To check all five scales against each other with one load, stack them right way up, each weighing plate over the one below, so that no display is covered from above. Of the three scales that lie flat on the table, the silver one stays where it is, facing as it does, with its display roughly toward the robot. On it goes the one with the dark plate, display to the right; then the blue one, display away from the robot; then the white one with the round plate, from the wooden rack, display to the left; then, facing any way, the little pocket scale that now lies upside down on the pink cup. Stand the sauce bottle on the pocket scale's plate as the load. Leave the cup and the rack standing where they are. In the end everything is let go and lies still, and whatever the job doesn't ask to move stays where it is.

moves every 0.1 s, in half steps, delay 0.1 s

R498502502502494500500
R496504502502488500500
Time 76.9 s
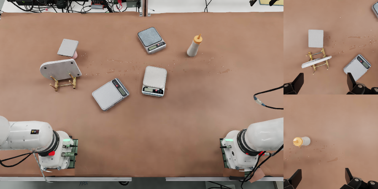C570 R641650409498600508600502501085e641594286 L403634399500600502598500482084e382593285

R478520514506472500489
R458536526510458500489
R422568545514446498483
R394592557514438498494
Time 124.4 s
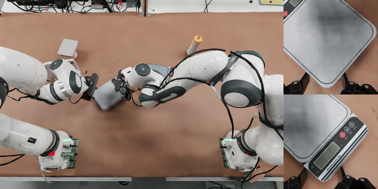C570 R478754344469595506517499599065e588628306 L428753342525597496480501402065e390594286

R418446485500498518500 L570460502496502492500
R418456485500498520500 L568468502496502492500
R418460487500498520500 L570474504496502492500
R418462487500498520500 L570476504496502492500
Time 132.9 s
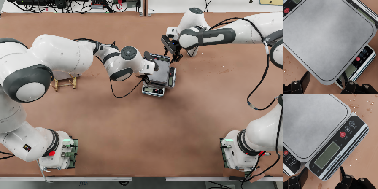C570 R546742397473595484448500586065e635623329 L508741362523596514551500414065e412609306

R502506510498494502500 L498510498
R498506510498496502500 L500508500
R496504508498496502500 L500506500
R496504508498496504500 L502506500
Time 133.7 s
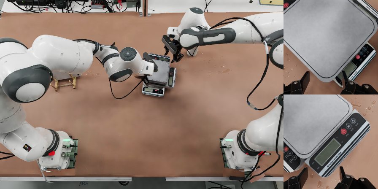C570 R547742398474595484446499584065e635624329 L507741362523596514553500415065e412609306

R492500502 L504504504
R494498500 L502504504
R494496498 L504504502
R494496496 L504504502
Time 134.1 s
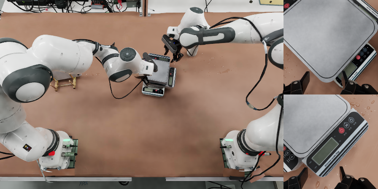C570 R547743399473595483446500584065e635625330 L507741362523596514553500415065e412609306

R496496494 L504504500
R496498496 L504506500
R498498496 L504506500
L504504500
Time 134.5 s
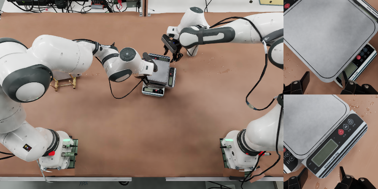C570 R546743399472594483446500584065e635625330 L507742362523596514553500415065e412609306

L504504500
L504502500
hold
L504498502
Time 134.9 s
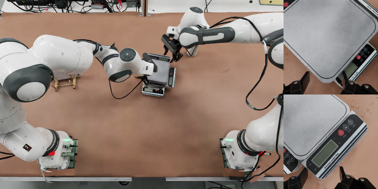C570 R546743399472594483446500584065e635625330 L508742362523596514553500415065e412609306

L504498502
L504498502
hold
hold
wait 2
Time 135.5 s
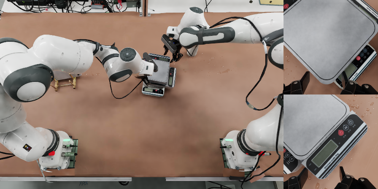C570 R546743399472594483446500584065e635624330 L508742362524596514553499415065e412609306

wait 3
R508496502 L494496496
R512492504 L488492492
R520476510 L480476488
R528460516 L470460484
R530440518498500500500 L464440484498490506500
R526428516498500504500 L458424484494478510500
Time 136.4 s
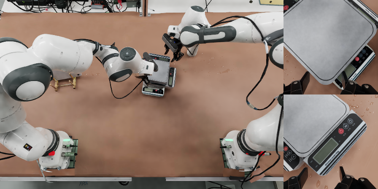C570 R548740399472594482446500584065e636623329 L508741362524596514553499415065e411609306

R526422518496502506500 L446412488490462516500
R528422520496502508500 L442406490488450520500
R540426526494502510500 L432406498488438524500
R546428532494502510500 L426408502490432526500
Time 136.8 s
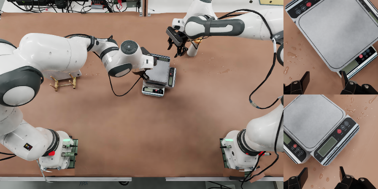C570 R552728401469593480447501585065e640619326 L500729364511598514571502429065e407604301

R554432538492502510506 L420416505494428528500
R558436540492502510506 L414422509496428528500
R560440542492502510507 L410428513502428528500
R560442544494502510500 L406430517506430530500
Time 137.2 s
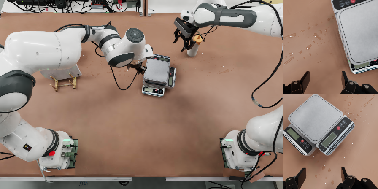C570 R561719406465591477448502585071e644618325 L488719367491599512591513460065e405602297

R562446546494502510500 L402434521512432530500
R564448546492502512500 L400434521514432532500
R566454548492502512505 L400440519518432530500
R566460550492502514505 L400442519518432530500
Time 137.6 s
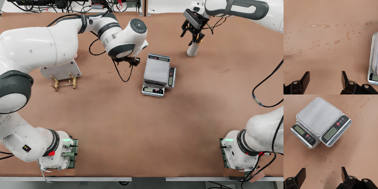C570 R572711411462588474448503585072e648618325 L473711372471595511595530497065e405601296

R566470552492502516507 L400450519520434530500
R566480554490504520500 L402456519520434530500
R570490556490506522500 L404468519520434530500
R572498558490506522500 L406476521520434530500
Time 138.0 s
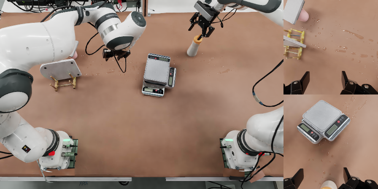C570 R582706416456585471449503586079e653620326 L456704376453588508584542535065e405602297

R576506555490506524505 L408488523520436532495
R576510555488506526505 L408496525520436534495
R578518555488508528506 L410506525522436534495
R580526555488508528500 L410512525522436536500
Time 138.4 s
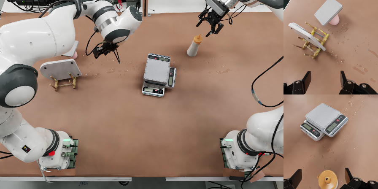C570 R594706421446578467450502587084e659626329 L440703381438579499558547566060e407604302

R578534553488510530500 L410516523522438538500
R574540552488510530500 L410518523524440540500
R566546546488508530500 L412524521526444542500
R558552542488508528500 L412528517528446544500
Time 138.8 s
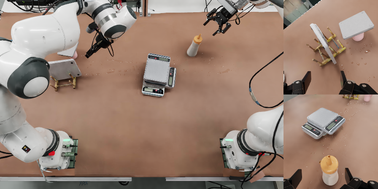C570 R605710426436568465453501588084e665636334 L424706385427567486523544587060e410610309

R540558536488508526500 L418532509528454544500
R526562530490508524500 L424534505528458542500
R510562520490506520500 L438534496526468538500
R498560512492506516500 L450530492522476534500
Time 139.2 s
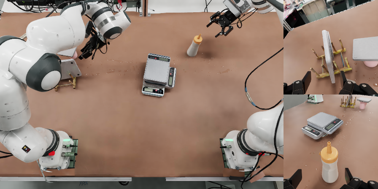C570 R610717428427558463455500589084e669647337 L410713387419554477493530595060e413617316

R494548510494506510500 L468518490516484526500
R492538508496504506500 L482508488510490518500
R496524512 L494496490506496510500
R498518514 L500488492502498506500
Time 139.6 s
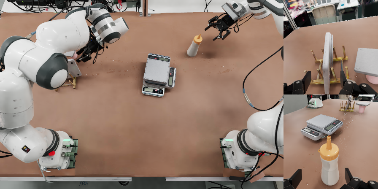C570 R608722427424553462455501589084e669652339 L405718387416547474483521596060e415621318

R502514516 L502484492
R504516516 L502484492
R504516516 L502486490
R504516516 L504486490
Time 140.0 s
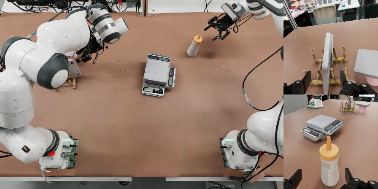C570 R608722427424553462455501589084e669652339 L405717387415547474482520596060e416621318

R504516516 L504488490
R502514512 L504492492
R502510508 L502498494
R500506504 L500500494
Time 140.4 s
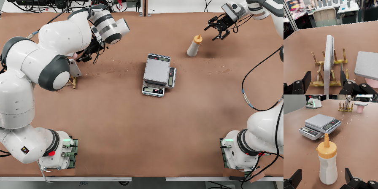C570 R608724429423553463457500590084e669654339 L406716386414545475482519597060e417621317

L498502496
L500502494
L502502494
L502502494
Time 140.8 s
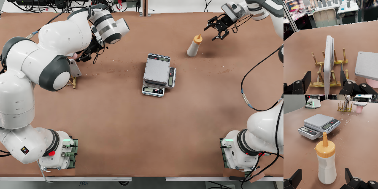C570 R608724429423552463457500590084e669655340 L405716386414545475482521596060e417621317

R504500496 L502502496
R504500496
R502498496
R502498496
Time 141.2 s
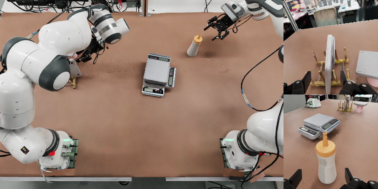C570 R608724429423553463457500590084e669655340 L405716386415545474482521596060e417621317

R502498498
R502496498
R502496498
R502496498
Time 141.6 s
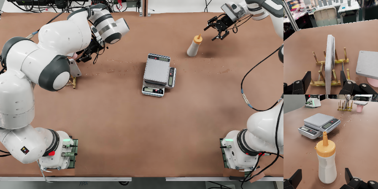C570 R608724429424553463457500590084e669655340 L406716386415545474482521596060e417621317

R502498498
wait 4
L492508496
L484512494
L464524488
L450532486
L436536482
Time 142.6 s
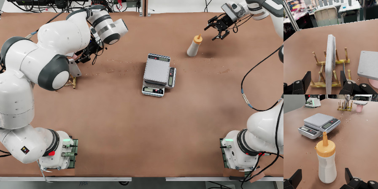C570 R609724429424553463457500590084e669654340 L402719384415545473481523596060e415620317

L430536482
L428530484506504502500
L430526486506506504500
L438518492506506506483
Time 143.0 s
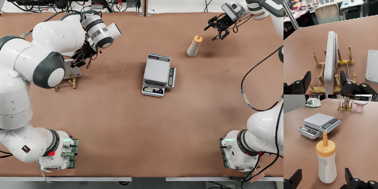C570 R609724429424553463457500590084e669654340 L393725380416547471480525595060e412618317

L448512498508506506483
L464504506508506506479
L476498512508508506494
L484494514508508506495
